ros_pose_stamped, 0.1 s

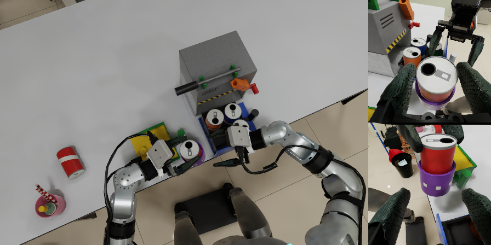R 284 -44 143, 15 88 -46, 98 -20 -7, 69. L 302 24 178, 20 -94 -28, -97 -23 11, 52. Camera 175 81 869, 28 -10 -96, -33 -94 0
right_pose: {position: {x: 0.2838, y: -0.0442, z: 0.1433}, orientation: {x: -0.672, y: -0.528, z: -0.383, w: 0.350}}
right_gripper: {position: 0.0693}
left_pose: {position: {x: 0.3021, y: 0.0244, z: 0.1775}, orientation: {x: 0.647, y: -0.468, z: 0.446, w: 0.404}}
left_gripper: {position: 0.0517}

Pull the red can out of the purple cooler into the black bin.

right_pose: {position: {x: 0.2866, y: -0.0410, z: 0.1529}, orientation: {x: -0.659, y: -0.536, z: -0.399, w: 0.345}}
right_gripper: {position: 0.0700}
left_pose: {position: {x: 0.3028, y: 0.0231, z: 0.1818}, orientation: {x: 0.641, y: -0.471, z: 0.450, w: 0.406}}
left_gripper: {position: 0.0107}
